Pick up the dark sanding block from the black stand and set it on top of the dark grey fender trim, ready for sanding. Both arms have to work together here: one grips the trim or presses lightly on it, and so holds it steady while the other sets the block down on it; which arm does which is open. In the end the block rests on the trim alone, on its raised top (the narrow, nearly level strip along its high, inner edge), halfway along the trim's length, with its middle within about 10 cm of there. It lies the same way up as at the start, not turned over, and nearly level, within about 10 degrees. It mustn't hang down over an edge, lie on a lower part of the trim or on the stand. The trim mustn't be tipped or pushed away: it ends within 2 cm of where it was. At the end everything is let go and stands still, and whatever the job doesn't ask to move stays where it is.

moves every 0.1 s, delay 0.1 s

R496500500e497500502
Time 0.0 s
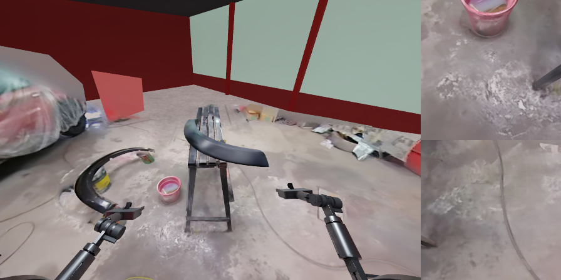C531 R626709418500567574600497502096e630673283 L371728396502569572600498499096e365676260 E500532

R483498501498499501500e490500507
R467494502495499502500e480498515
R453487503494499502500e470496522
R442480503493499502500e462493526
R435471502492499502500e456489531
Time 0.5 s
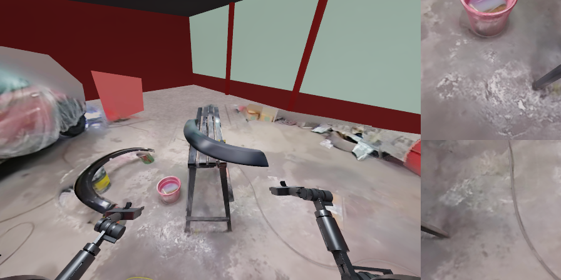C531 R607705418498574567600499504096e618670291 L371728396502569572600498499096e365676260 E500532

R433461500492500502500e452484533
R433451497492502501500e449478534
R436442493493503500500e447473534
R441433489495504500500e448469531
R447428484496506500500e450465529
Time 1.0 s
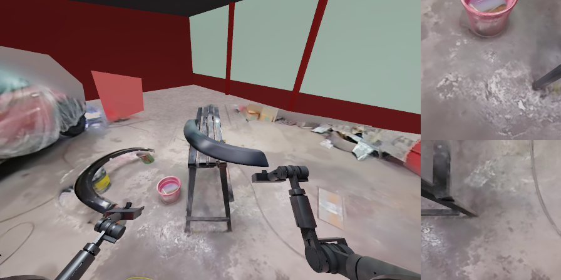C531 R574678414501584555600500499096e593658307 L371728396502569572600498499096e365676260 E500532

R454427479496507500500e453462526
R461429476497508500500e457461522
R468434474499508500500e462463516
R474441474500508500500e468467512
R479452476500507501500e474471509
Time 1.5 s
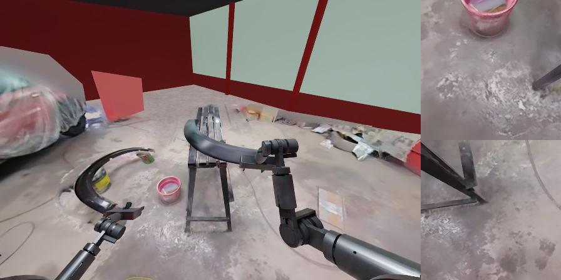C531 R557646402509586550599499485096e573642317 L371728396502569572600498499096e365676260 E500532

R485465481500505501500e482479506
R492480489e489487503
R497492496e496495501
R499498499
hold
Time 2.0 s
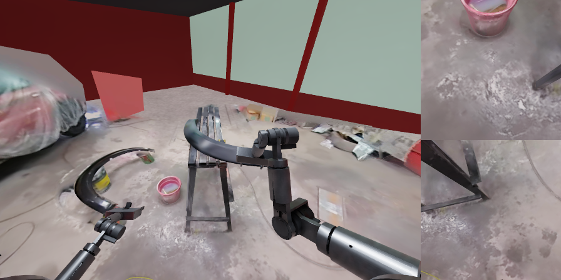C531 R552633395511587549598500479096e566634320 L371728396502569572600498499096e366676261 E500532

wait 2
L511497504500501499500e504500504
L542487514500504497500e513501516
L581470526501507494500e526500530
L614450534503510493500e537496543
L635430534504514493500e545491553
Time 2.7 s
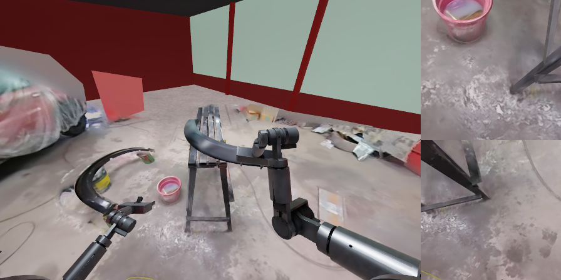C531 R552633395511587549598500479096e566633320 L403716406514568572599491489096e375674272 E500532

L645411528505516494500e551483560
L584443515504509497500e531488536
L581436508505509499500e531483535
L614405501507513500500e545471550
L619387493511514501500e550462553
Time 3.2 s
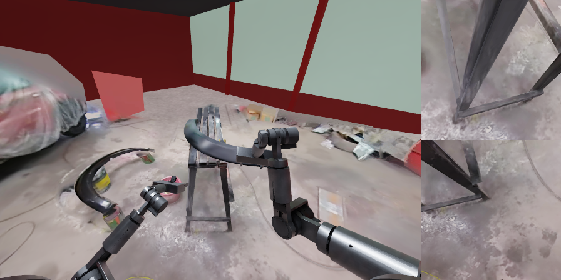C531 R552633395511587549598500479096e566633320 L463674413534560572593488466096e396665295 E500532

L598397484511512503500e544461545
L576412481511510504500e536463536
L553434482509507503500e527470525
L529462488505503501500e515482514
L510485495e506493505
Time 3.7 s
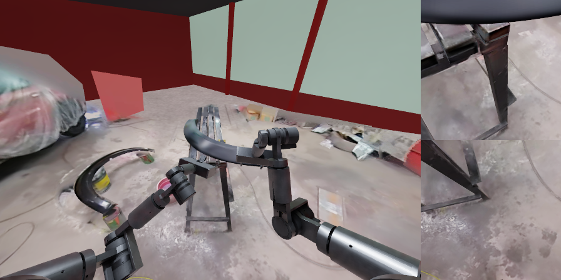C531 R552633395511587549598500479096e566633320 L499635405543550575587500451096e413650313 E500532

L502497499
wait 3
B505501500
B510503500
B514504500
B518505500
B520506500
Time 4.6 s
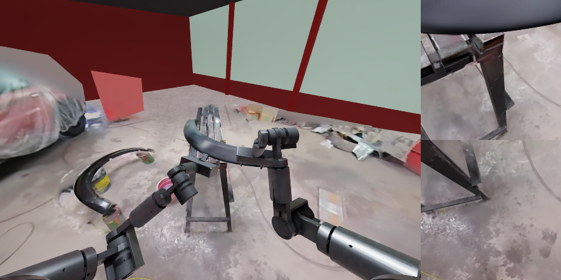C531 R552633395511587549598500479096e566633320 L499634405543550575587500451096e414648314 E500532

B521507500
B521507500
B521508500
B521508500
B521508500
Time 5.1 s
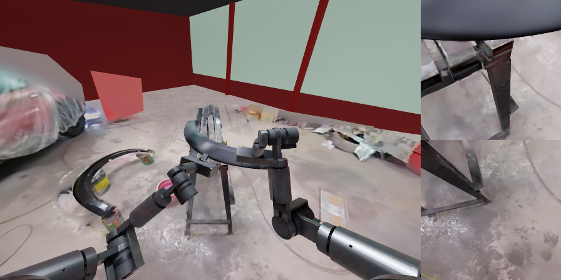C531 R552633395511587549598500479096e566633320 L499634405543550575587500451096e415648314 E500532

B521507500
B521507500
B521507500
B521507500
B521508500
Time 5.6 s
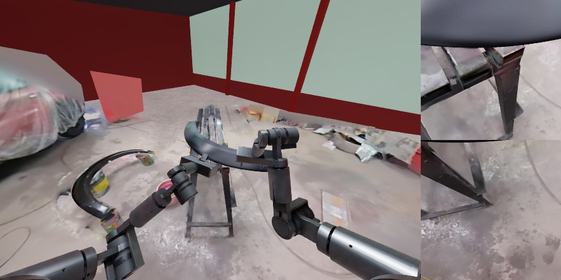C531 R552633395511587549598500479096e566633320 L499634405543550575587500451096e415648314 E500532

B521508500
B521508500
B521507500
B521507500
B521507500
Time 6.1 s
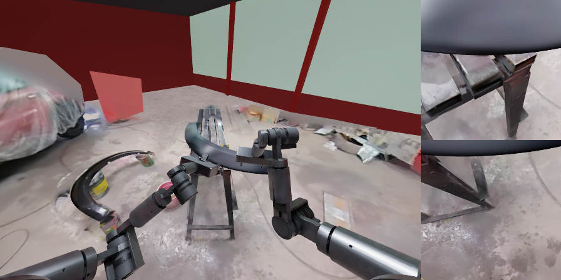C531 R552633395511587549598500479096e566633320 L499634405543550575587500451096e415648314 E500532

B521507500
B521507500
B521508500
B521508500
B521508500
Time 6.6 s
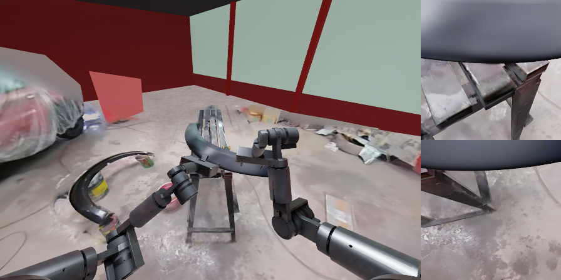C531 R552633395511587549598500479096e566633320 L499634405543550575587500451096e415648314 E500532

B521507500
B521507500
B521507500
B521507500
B521508500
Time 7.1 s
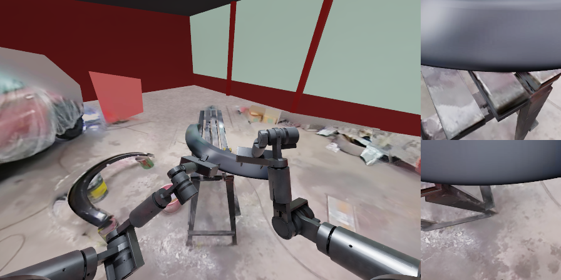C531 R552633395511587549598500479096e566633320 L499634405543550575587500451096e415648314 E500532

B521508500
B521508500
B520507500
B520507500
B520507500
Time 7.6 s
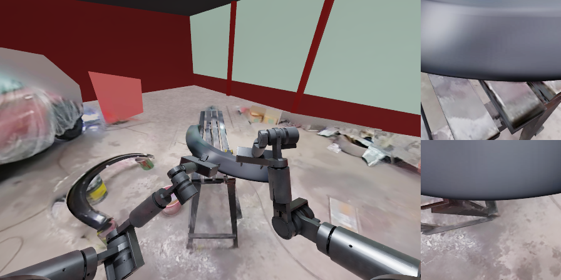C531 R552633395511587549598500479096e566633320 L499634405543550575587500451096e415648314 E500532

B521507500
B521508500
B521508500
B521508500
B521507500
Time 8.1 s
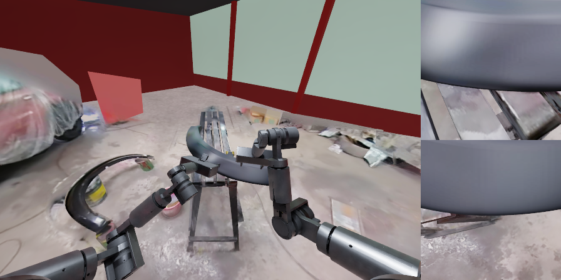C531 R552633395511587549598500479096e566633320 L499634405543550575587500451096e415648314 E500532

B521507500
B521507500
B521507500
B521507500
B521508500
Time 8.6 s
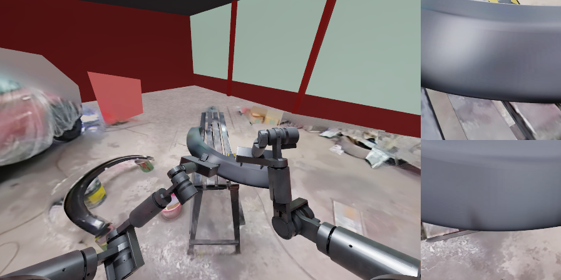C531 R552633395511587549598500479096e566633320 L499634405543550575587500451096e415648314 E500532

B521508500
B521508500
B521507500
B521507500
B521507500
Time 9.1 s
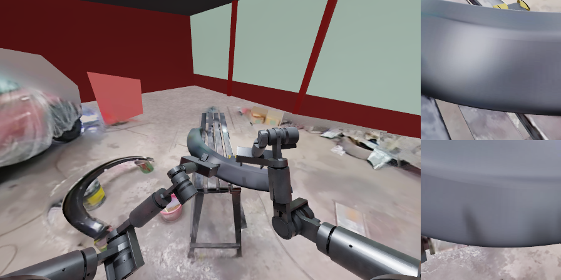C531 R552633395511587549598500479096e566633320 L499634405543550575587500451096e415648314 E500532

B521507500
B521508500
B521508500
B521508500
B521507500
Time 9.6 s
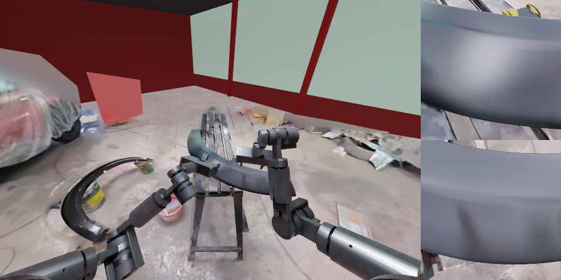C531 R552633395511587549598500479096e566633320 L499634405543550575587500451096e415648314 E500532

B521507500
B521507500
B521507500
B521507500
B521508500
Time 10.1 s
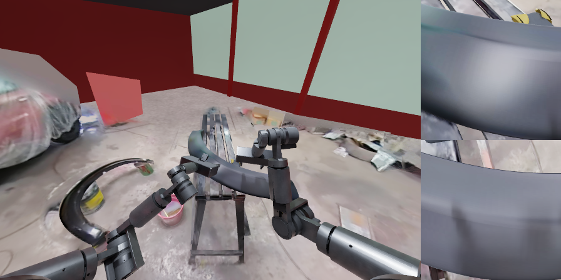C531 R552633395511587549598500479096e566633320 L499634405543550575587500451096e415648314 E500532

B521508500
B521508500
B521508500
B521507500
B521507500
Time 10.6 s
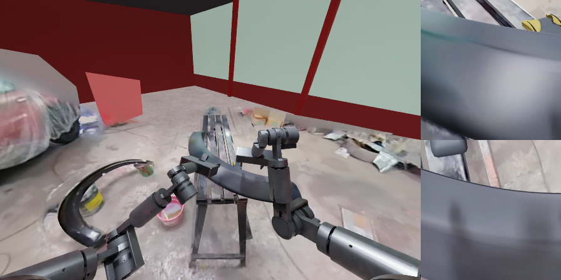C531 R552633395511587549598500479096e566633320 L499634405543550575587500451096e415648314 E500532

B521507500
B521507500
B521507500
B521507500
B521508500
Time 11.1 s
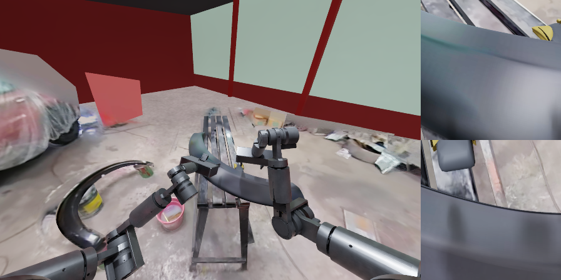C531 R552633395511587549598500479096e566633320 L499634405543550575587500451096e415648314 E500532

B520508500
B520508500
B521508500
B521507500
B521507500
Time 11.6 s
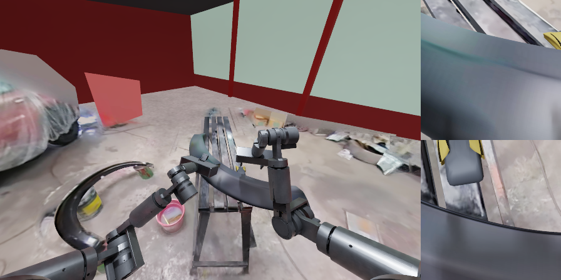C531 R552633395511587549598500479096e566633320 L499634405543550575587500451096e415648314 E500532

B521507500
B521507500
B521507500
B521507500
B521508500
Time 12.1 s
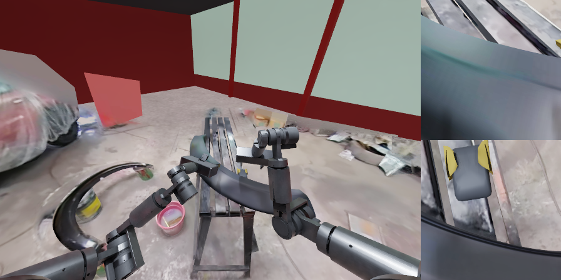C531 R552633395511587549598500479096e566633320 L499634405543550575587500451096e415648314 E500532

B521508500
B521508500
B521508500
B521507500
B521507500
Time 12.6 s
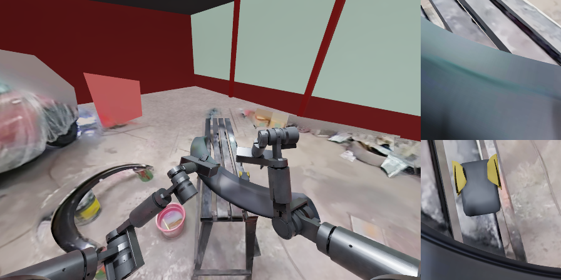C531 R552633395511587549598500479096e566633320 L499634405543550575587500451096e415648314 E500532

B521507500
B521507500
B521507500
B521508500
B516506500
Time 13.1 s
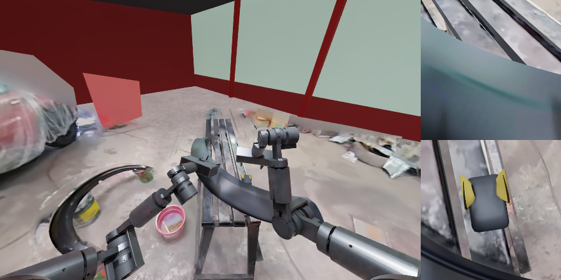C531 R552633395511587549598500479096e566633319 L499634405543550575587500451096e415648314 E500532

B511505500
B507503500
hold
hold
hold
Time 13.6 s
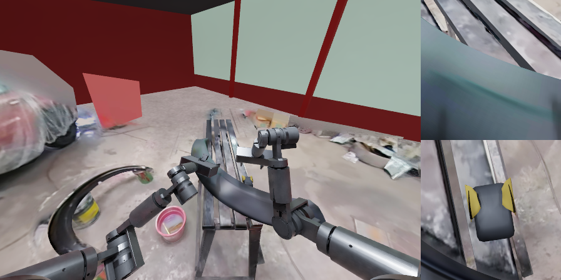C531 R552633395511587549598500479096e566633320 L499634405543550575587500451096e414647316 E500532

hold
L503505513500501501500e498496506
L506517541e494488518
L502524561e491483526
L496520552500498500500e493485521
L495508523e497494509
L498501504
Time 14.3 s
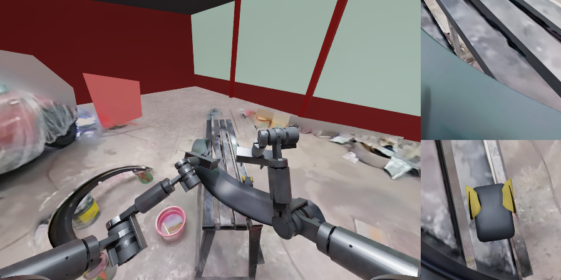C531 R552633395511587549598500479096e566634320 L500642425543550575587500451096e412642322 E500532

hold
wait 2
R500508502498499500500e503503501
R500525505495495500500e513509503
R502544506492492501500e524517504
R505553504489490501500e530520504
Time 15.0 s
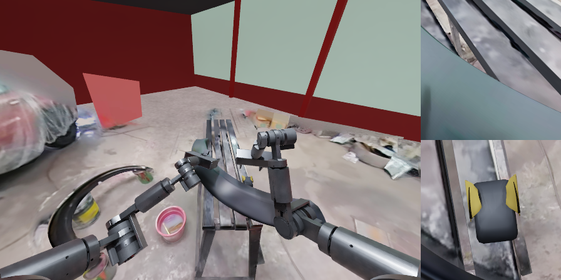C531 R552643397507590544599500486096e570636321 L500642425542550575587500451096e412642323 E500532

R507549501489491501500e528517504
R506533500493495501500e519512502
R503513500e508505500
R501503500
hold
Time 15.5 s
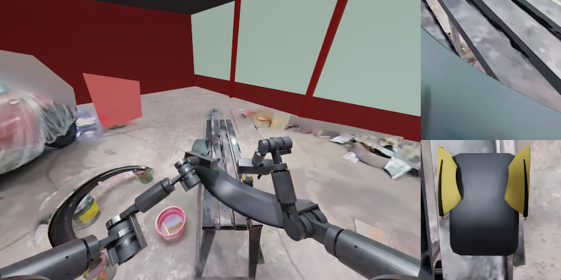C531 R554657397502594534600500495096e579642322 L500642425542550575587500451096e412642323 E500532

hold
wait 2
R500502500500500500478 L500503500500500500460
R499505500500500500478 L500505500500500500460
R499506500500500500492 L500505500500500500460
R500505500 L500504500500500500460
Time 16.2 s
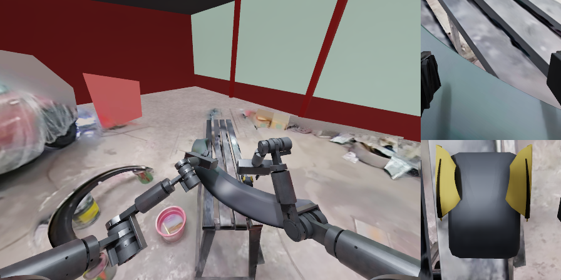C531 R553659397502594534600500495076e579643321 L500644425542550575587500451044e411642323 E500532

R500504500 L500504500500500500460
R499504500 L500504500500500500472e493500504
R499504499 L499503500500500500492e493499505
R500504499 L499502501
R500503500 L500503500
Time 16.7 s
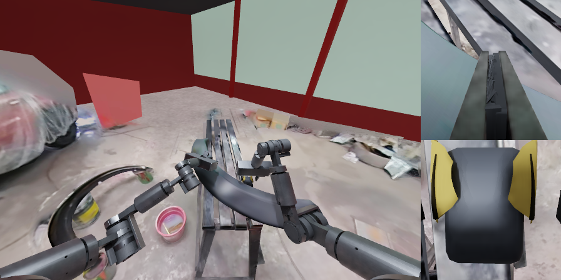C531 R553661397502594534600500495075e579644320 L500645426542550575587501451000e410643323 E500532

R500502500 L500503500
R500502500 L500502500
R499503500 L500502500
R499503500 L500502500
R500503500 L500503500
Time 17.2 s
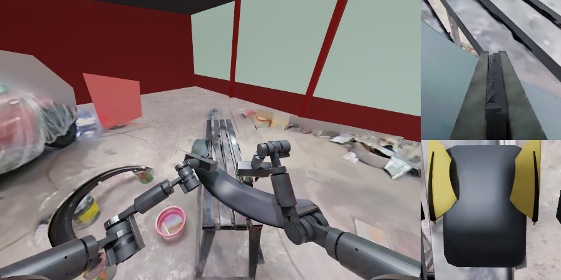C531 R553662397502594534600500495075e580644320 L500646426542550575587501451000e409643323 E500532

R500503500 L500503500
R500502499 L500502500e495499504
R500502499 L500502500e494499504
R499503500 L499502501
R499503500 L500502500
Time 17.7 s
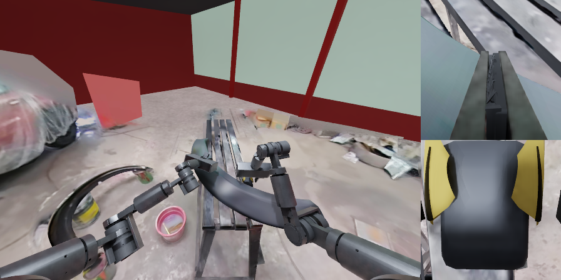C531 R553663397502594534600500495075e580645319 L500647426542550576587501451000e408643324 E500532

hold
hold
hold
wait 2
R500500500500500500482 L500501500
R500500500500500500482 L500502500
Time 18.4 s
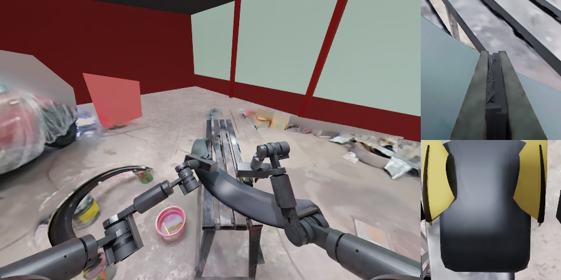C531 R553664397502594534600500495070e580645319 L500648426542550575587500451000e408643324 E500532

R500500500500500500493 L500503500
L500502500
L500502500
L500502500
L500502500
